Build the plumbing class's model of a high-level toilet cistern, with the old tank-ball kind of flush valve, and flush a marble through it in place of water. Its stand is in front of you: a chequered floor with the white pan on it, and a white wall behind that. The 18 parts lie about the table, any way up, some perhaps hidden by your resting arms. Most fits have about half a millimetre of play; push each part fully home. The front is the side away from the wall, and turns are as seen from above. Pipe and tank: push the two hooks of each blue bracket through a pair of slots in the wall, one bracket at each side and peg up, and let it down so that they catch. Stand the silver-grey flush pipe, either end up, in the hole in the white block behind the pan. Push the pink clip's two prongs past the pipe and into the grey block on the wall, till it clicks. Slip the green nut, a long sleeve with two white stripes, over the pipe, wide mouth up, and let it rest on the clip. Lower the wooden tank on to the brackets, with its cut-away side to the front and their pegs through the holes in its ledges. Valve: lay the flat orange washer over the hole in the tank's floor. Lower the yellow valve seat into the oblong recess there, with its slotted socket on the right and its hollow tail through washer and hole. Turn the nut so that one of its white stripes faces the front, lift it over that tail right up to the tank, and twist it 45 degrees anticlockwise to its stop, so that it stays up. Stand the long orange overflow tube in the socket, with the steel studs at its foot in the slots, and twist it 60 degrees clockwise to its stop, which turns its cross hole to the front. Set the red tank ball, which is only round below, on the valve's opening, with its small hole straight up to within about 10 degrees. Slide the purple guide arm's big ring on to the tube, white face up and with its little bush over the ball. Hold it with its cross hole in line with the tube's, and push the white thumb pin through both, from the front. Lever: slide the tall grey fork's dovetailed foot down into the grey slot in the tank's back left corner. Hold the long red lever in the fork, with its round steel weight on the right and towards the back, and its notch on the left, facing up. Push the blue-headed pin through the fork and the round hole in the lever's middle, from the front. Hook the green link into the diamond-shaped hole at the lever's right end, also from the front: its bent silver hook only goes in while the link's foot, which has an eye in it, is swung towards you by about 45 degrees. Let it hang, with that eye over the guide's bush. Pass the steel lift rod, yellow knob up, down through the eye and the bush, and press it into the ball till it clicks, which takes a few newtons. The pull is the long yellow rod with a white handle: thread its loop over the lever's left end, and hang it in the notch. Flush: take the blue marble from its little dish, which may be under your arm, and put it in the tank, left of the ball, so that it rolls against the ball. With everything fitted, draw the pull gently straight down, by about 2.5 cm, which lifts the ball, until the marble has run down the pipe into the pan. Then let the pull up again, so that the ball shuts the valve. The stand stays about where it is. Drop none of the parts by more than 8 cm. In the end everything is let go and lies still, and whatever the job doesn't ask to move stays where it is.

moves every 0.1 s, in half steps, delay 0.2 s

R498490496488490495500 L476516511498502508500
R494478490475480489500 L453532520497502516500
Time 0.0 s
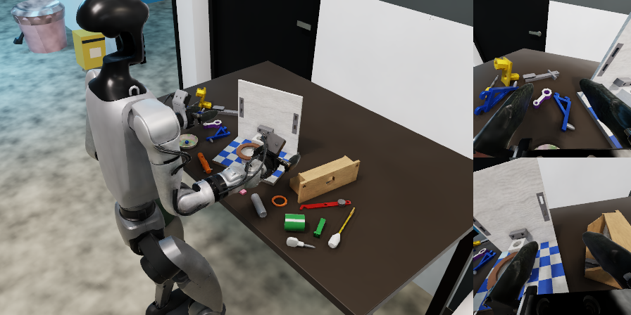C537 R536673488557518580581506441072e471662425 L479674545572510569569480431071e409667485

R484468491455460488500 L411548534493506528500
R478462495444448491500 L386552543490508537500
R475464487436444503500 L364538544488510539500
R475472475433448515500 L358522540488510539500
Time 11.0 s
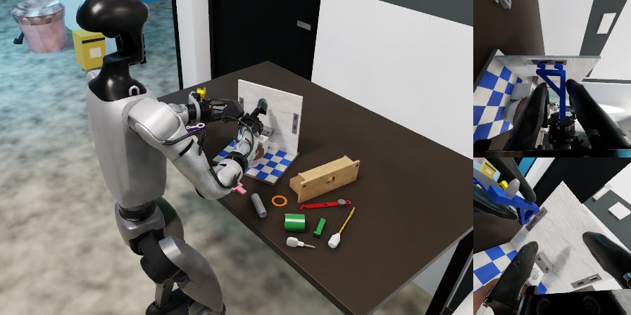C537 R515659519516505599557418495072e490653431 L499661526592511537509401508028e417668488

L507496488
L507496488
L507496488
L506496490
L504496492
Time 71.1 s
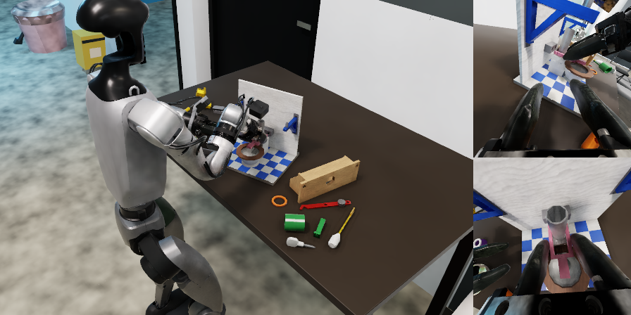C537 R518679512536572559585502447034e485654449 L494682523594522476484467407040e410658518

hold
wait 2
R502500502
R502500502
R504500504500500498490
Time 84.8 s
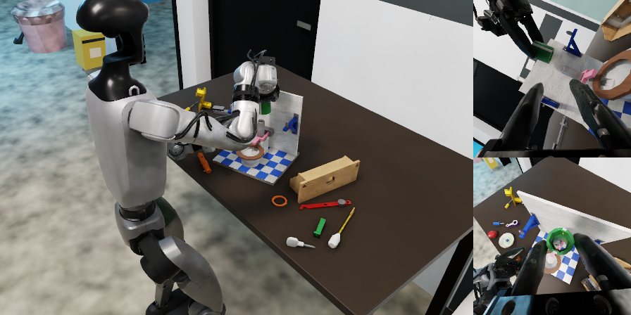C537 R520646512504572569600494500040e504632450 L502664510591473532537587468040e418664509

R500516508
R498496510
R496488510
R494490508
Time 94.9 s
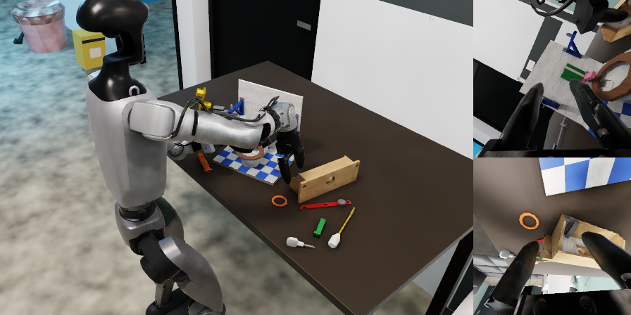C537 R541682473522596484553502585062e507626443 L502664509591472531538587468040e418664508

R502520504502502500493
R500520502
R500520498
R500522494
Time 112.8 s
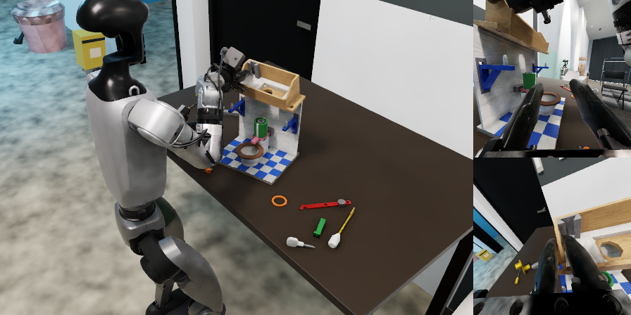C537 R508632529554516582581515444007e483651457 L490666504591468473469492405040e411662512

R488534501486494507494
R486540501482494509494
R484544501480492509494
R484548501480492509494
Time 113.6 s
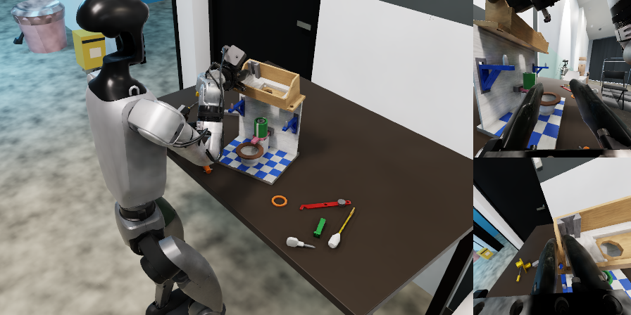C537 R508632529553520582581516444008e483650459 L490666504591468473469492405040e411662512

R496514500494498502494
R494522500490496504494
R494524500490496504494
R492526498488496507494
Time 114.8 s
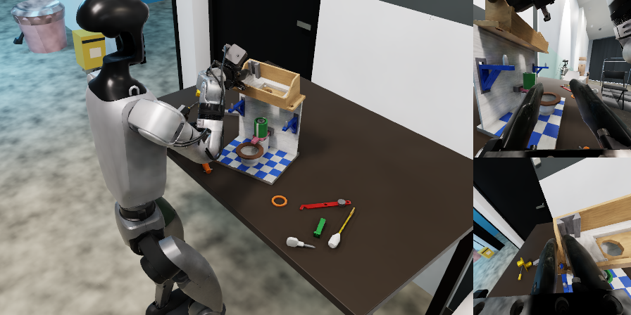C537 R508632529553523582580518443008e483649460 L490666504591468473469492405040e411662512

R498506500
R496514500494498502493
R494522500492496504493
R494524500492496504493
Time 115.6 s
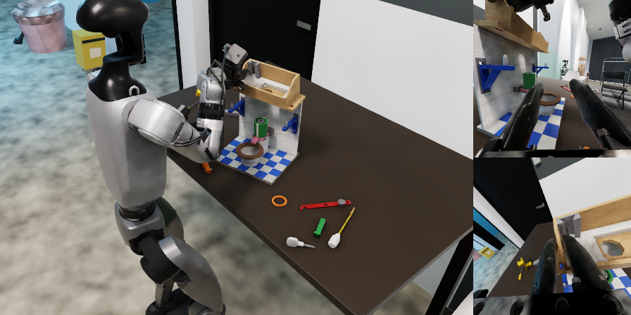C537 R508632529552524582580518443008e483649460 L490666504591468473469492405040e411662512

R488538501486494507493
R486544501484494507493
R488546499482494507493
R500500500500500500493
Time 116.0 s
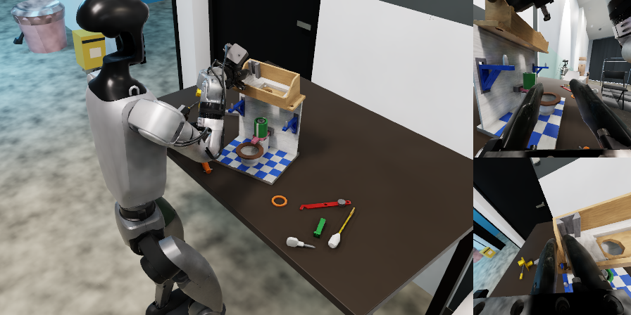C537 R508632529552525582580520443008e483649461 L490666504591468473469492405040e411662512

hold
R498504500
R498506500
R498514500
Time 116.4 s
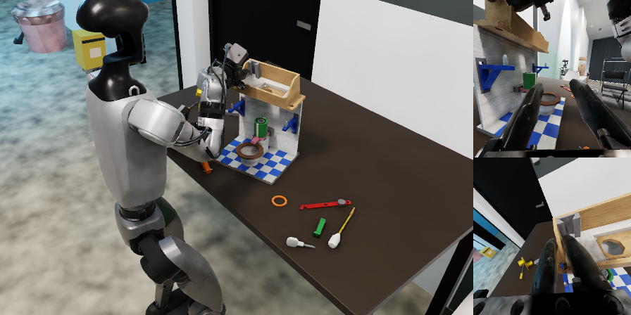C537 R508632530552525582580520443008e483649461 L490666504591468473469492405040e411662512

R498520500
R496526500
R494530500
R494532500494498502493
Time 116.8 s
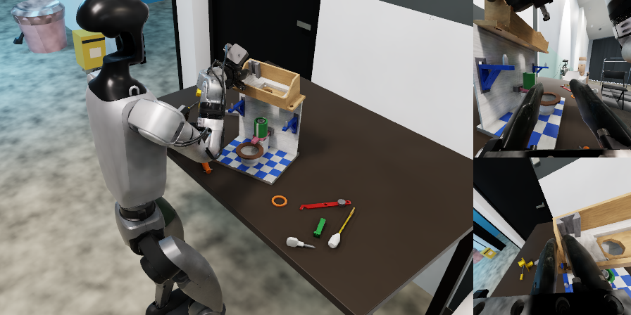C537 R508632530552524582580520443008e483649461 L490666504591468473469492405040e411662512

R494536500492498502493
R494540500492498502493
R494546500490496502493
R496550500488496503492
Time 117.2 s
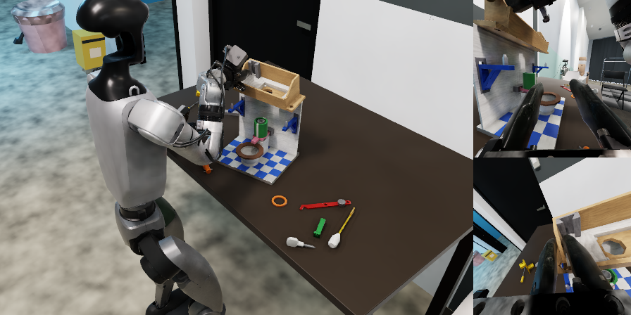C537 R508632530553521582579522443009e483650459 L490666504591468473469492405040e411662512

R496556500486496503492
R496560498484498503492
R496564498482498503492
R494564498482498503492
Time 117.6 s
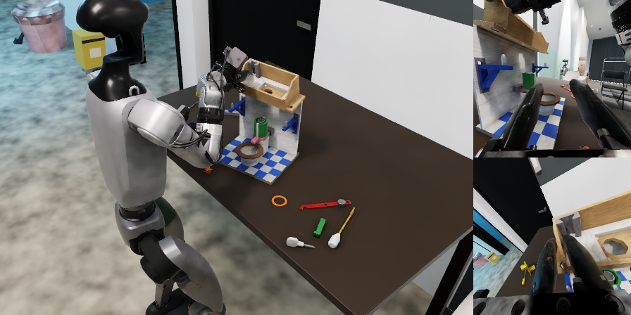C537 R508632530553517583580524445009e482651458 L490666504591468473469492405040e411662512

R494570498480498503492
R490570496472494507492
R500500500500500500492
R500500500
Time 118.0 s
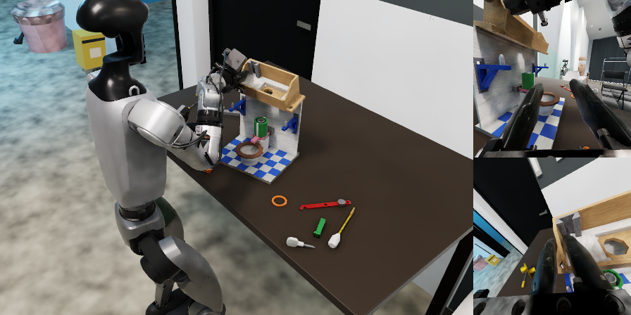C537 R508632530554514583580524445009e482652457 L490666504591468473469492405040e411662512

R500510498
R498512500
R496520500492498504492
R494526498488496507492
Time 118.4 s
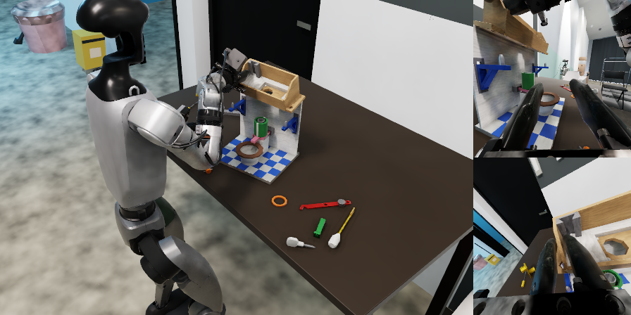C537 R508632530553514583580524445009e482652457 L490666504591468473469492405040e411662512

R494528498488498507492
R492532498486496507492
R490538498482494509492
R488540501482494509492
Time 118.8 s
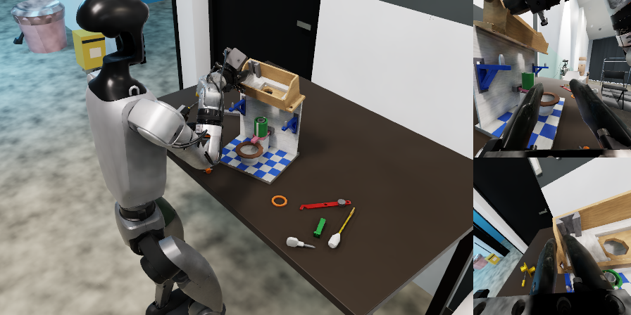C537 R508632530553516583580524445009e482651458 L490666504591468473469492405040e411662512

R488546499480494511492
R486552499478494511492
R486550499478492509492e500502498 Le502500500
R500500500500500500492
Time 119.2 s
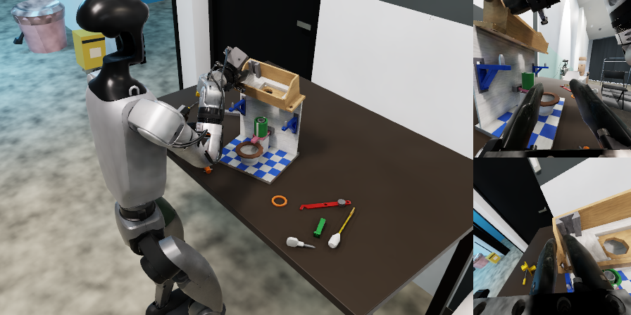C537 R508632530552518583579525445010e482651458 L490666504591468473469492405040e411662512

hold
R502504500
R498508500
R498510500
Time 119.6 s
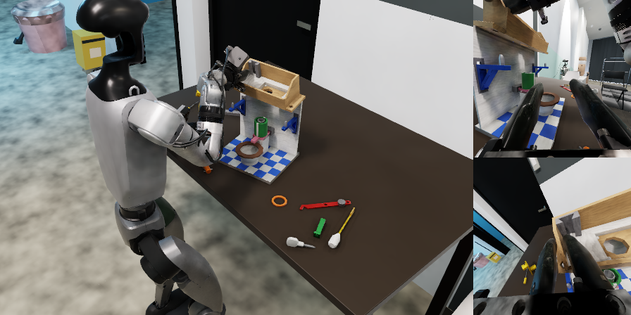C537 R508632531552520583579526444010e483650459 L490666504591468473469492405040e411662512

R498510498
R496516498492498504492
R494522498488496507492
R496526498488496505492
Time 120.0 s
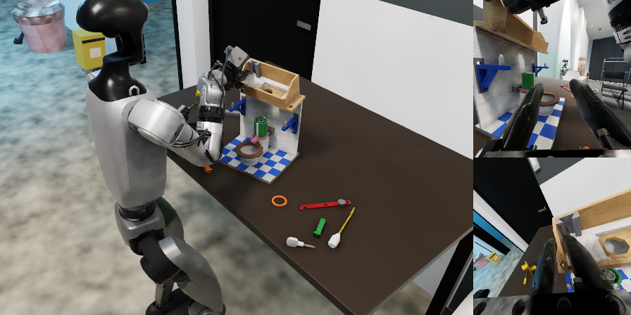C537 R509632531552519583579526444010e483650459 L490666504591468473469492405040e411662512

R492530498488496507492
R490532498486496507492
R490534498486496509492
R488538501484494509491
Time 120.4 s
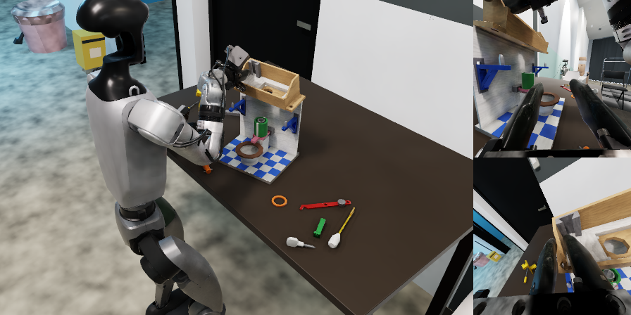C537 R508632531551521583579526444010e483650459 L490666504591468473469492405040e411662512

R486544501482492509491
R486546499480492509491
R500500500500500500491
hold
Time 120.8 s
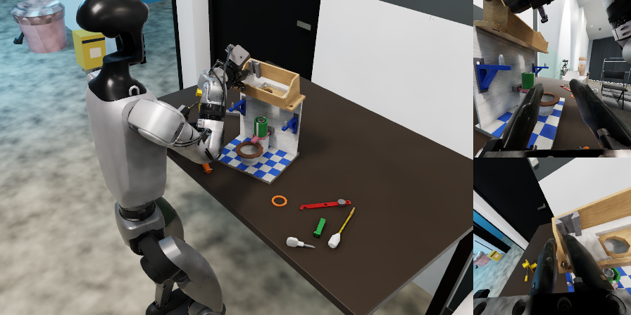C537 R508632530551523583579527444010e483649460 L490666504591468473469492405040e411662512

hold
R498508500
R498510500
R498510500
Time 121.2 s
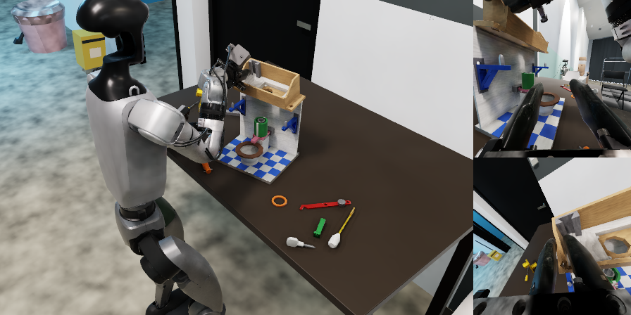C537 R509632531551524583578527444010e483649460 L490666504591468473469492405040e411662512

R496516500494498502491
R492522498490496504491
R492524498490496504491
R492528498488496507491
R490532498488494507491
R488534499488494507491
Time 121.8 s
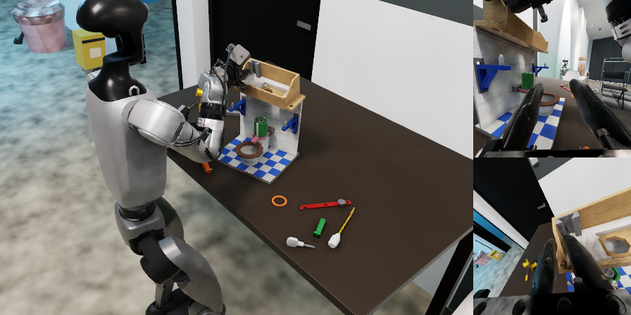C537 R509632531550524583579527444010e483649461 L490666504591468473469492405040e411662512

R486538499486494507491
R488538499486494507491e500504496 Le502500500
R500500500500500500491
hold
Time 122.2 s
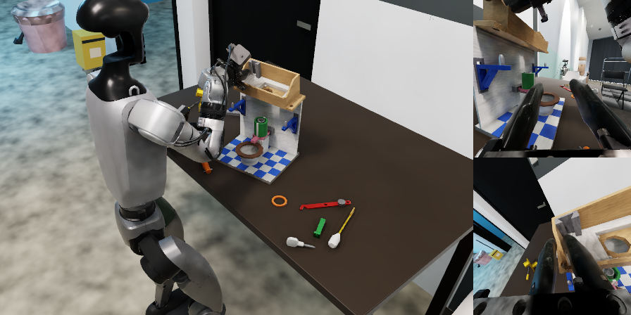C537 R508632530550525583578528445010e483649461 L490666504591468473469492405040e411662512

R500504500
R498506500
R498508500
R496514500494498502491
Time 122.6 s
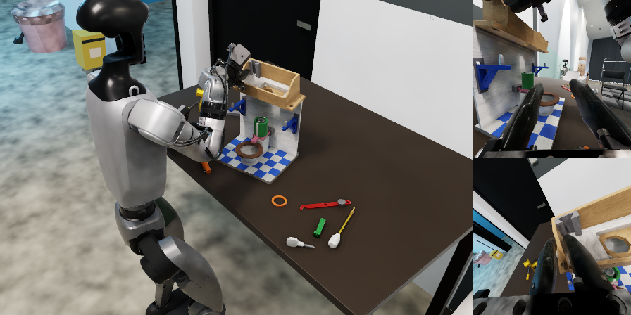C537 R508632531550526583578528444010e483649461 L490666504591468473469492405040e411662512

R494520500492496504491
R494524498492498504491
R492526498490496504491
R492530498488496505491
R490534498488496507491
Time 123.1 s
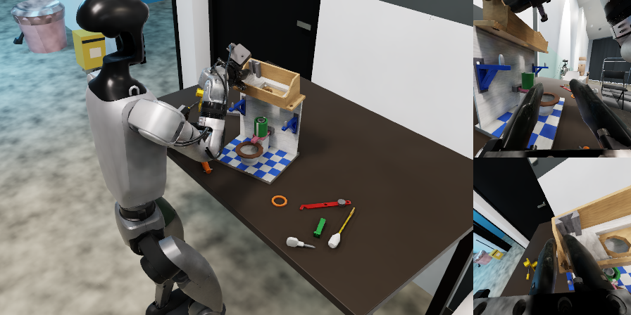C537 R508632531550526583578528444010e483648461 L490666504591468473469492405040e411662512

R488538499486496507491
R486544499484494509491
R484546499484492509491
R500500500500500500491
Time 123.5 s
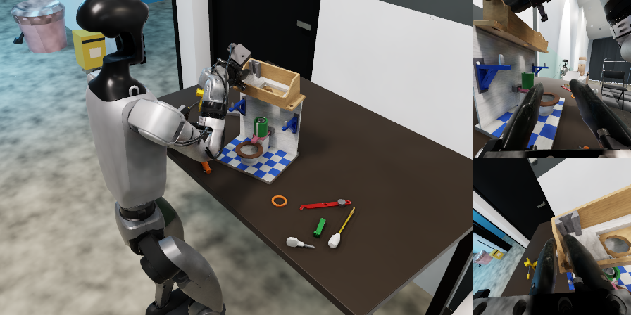C537 R508632531549526583578529444011e483648461 L490666504591468473469492405040e411662512

hold
R502504498
R498506500
R498508500
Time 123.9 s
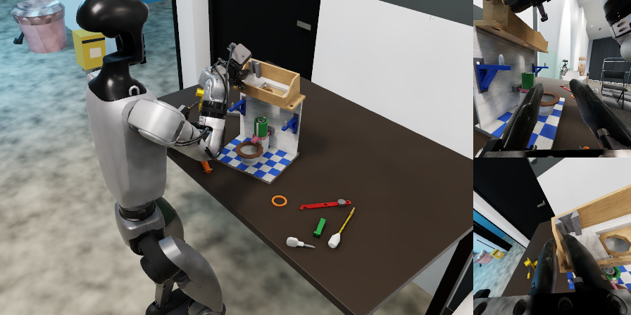C537 R508632531549527583578530444011e483648461 L490666504591468473469492405040e411662512

R498514500
R498520498
R498526498
R498530498
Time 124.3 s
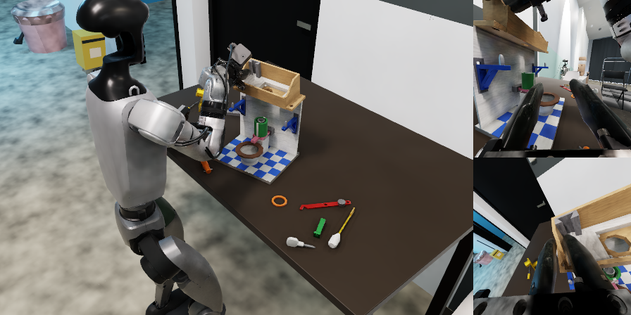C537 R509632531549527583577530444011e483648461 L490666504591468473469492405040e411662512

R498532500
R498536500494498502491
R498542498492498502490
R498546498490498502490
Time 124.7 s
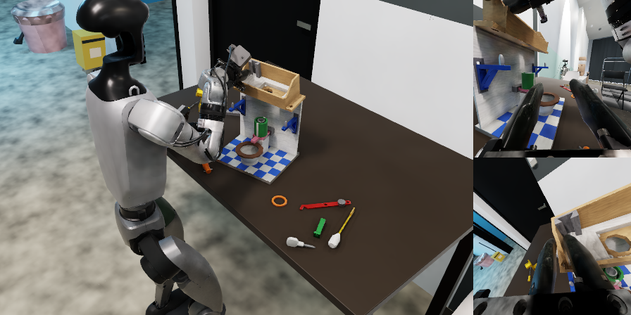C537 R509632531550523583577531445011e483650460 L490666504591468473469492405040e411662512

R498552498486498503490
R496556498484498503490
R498562496484498505490
R498564496484498505490
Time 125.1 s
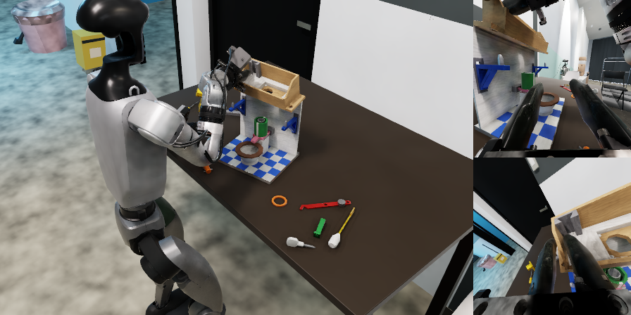C537 R509632531550520584578533446011e482651459 L490666504591468473469492405040e411662512

R498566496482498505490
R498570494480498503490
R500500500500500500490
hold
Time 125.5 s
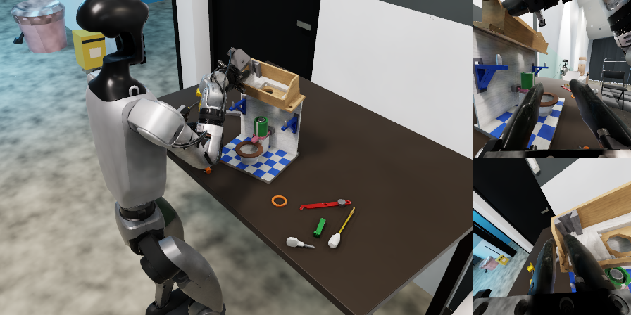C537 R509632531550517585578534447012e482651458 L490666504591468473469492405040e411662512

R502512498
R500514498
R500514498
R498520498494498504490
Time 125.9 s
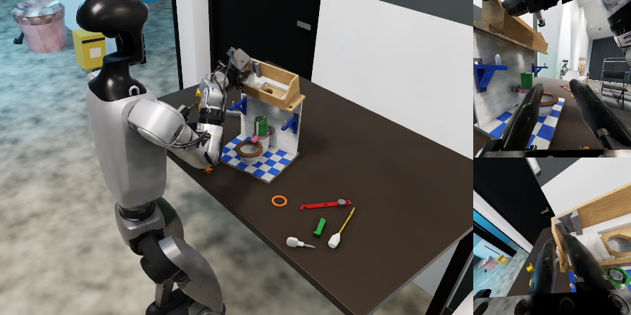C537 R509632531550517585578533447012e482651458 L490666504591468473469492405040e411662512

R496526498490498506490
R496528498488498507490
R494534498486496509490
R492532498488496507490e502502496 Le502500500
R490538498484494509490
R488540499484494509490
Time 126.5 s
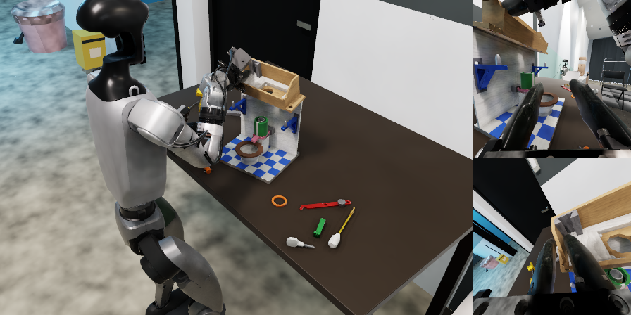C537 R509632531549518585578534448012e482651458 L490666504591468473469492405040e411662512

R488546499480494509490
R500500500500500500490
hold
R500504498
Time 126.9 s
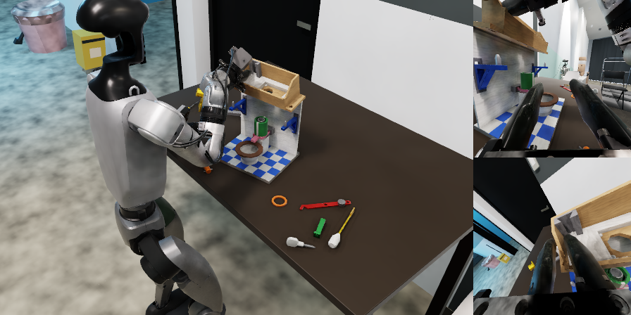C537 R509632531548520585578535448012e483650458 L490666504591468473469492405040e411662512

R500508498
R500510498
R500510500
R498516498492498504490
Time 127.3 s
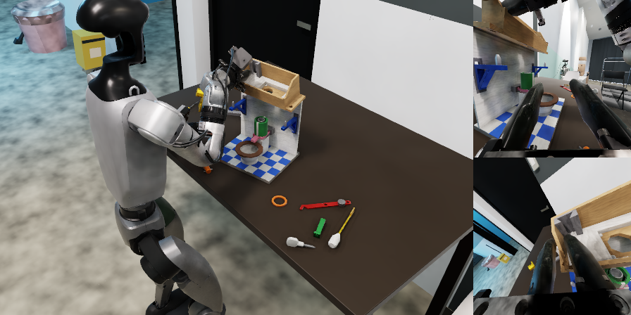C537 R509632532549520585577535448012e483650458 L490666504591468473469492405040e411662512

R496524498490498506490
R496524498490498506490
R494528500488496507490
R490532500486496509490
R490532498486496509490
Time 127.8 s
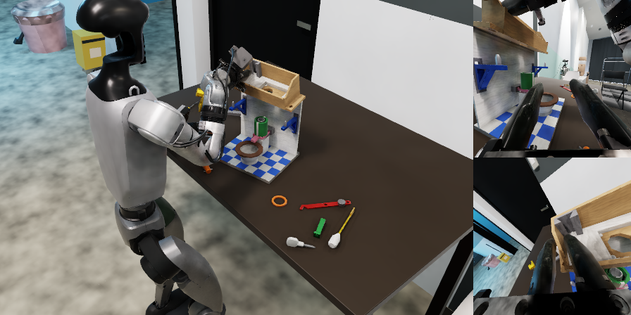C537 R509632532548521585577535448012e483650459 L490666504591468473469492405040e411662512

R488538499486496509490
R486544499482494509490
R500500500500500500490
hold
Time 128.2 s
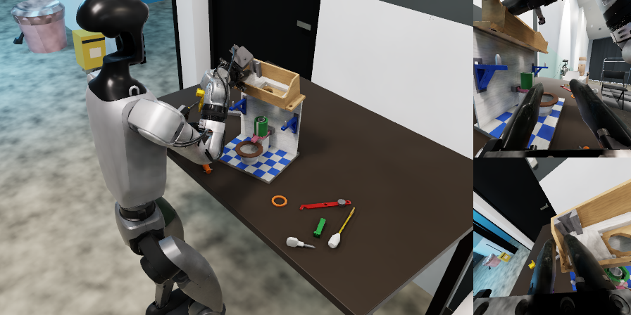C537 R509632532548523585577537447013e483649460 L490666504591468473469492405040e411662512

R500504498
R498508500
R498516498494500502490
R496522498492498504490
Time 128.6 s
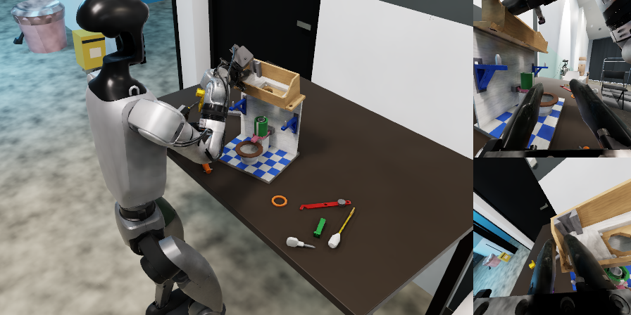C537 R509632532548523585576537447013e483649460 L490666504591468473469492405040e411662512

R494524498490498504490
R494528498488496507490
R490532498488496507490
R490532500488496507490
R488538501486496509490
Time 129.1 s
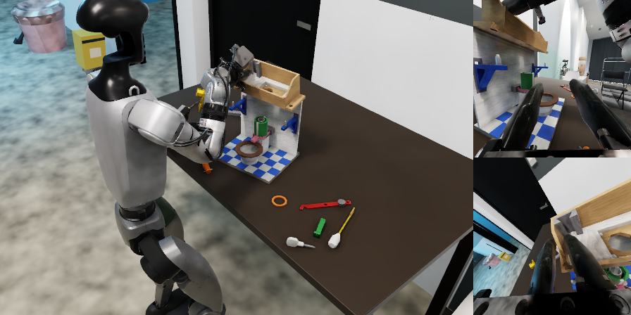C537 R509632532547524585576537447013e483649460 L490666504591468473469492405040e411662512

R486544501484494509490
R486546499484492509490
R500500500500500500490
hold
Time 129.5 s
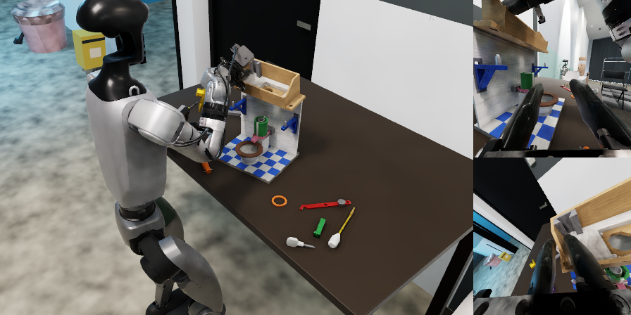C537 R509632532547525585576538447013e483649461 L490666504591468473469492405040e411662512

R502504498
R498506500
R500510500
R498516500494498502490
